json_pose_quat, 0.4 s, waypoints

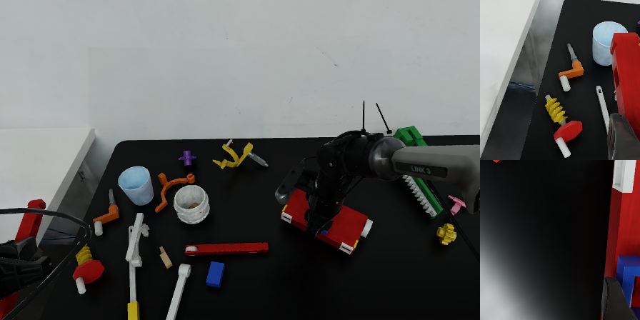R 359 -123 69, 6 -1 -100, 84 -55 6, 30. L 199 324 290, 79 11 -61, 14 -99 0, 18. Camera 20 25 635, 68 3 -73, -1 -100 -4
{"right": {"position": [0.359, -0.123, 0.069], "rotation": [0.021, 0.879, 0.476, 0.024], "gripper": 0.030}, "left": {"position": [0.199, 0.324, 0.290], "rotation": [0.032, -0.895, -0.063, -0.441], "gripper": 0.018}}

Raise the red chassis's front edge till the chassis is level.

{"right": {"position": [0.357, -0.123, 0.083], "rotation": [0.010, 0.949, 0.315, 0.012], "gripper": 0.000}, "left": {"rotation": [0.032, -0.895, -0.062, -0.441], "gripper": 0.000}}
